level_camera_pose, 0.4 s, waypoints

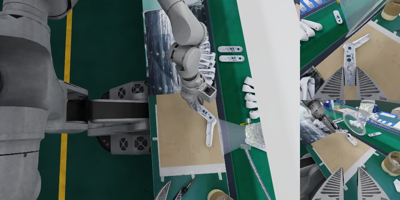R 89 696 -210, 46 71 53, 76 0 -65, 42. L 226 764 130, 36 88 -32, -67 0 -74, 33. Base. Camera 845, 0 98 20, 100 0 0
R522674197546571553576500435042 L557691282536588468433500426033 B500500500

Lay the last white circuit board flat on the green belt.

L564693294539588474443500418030
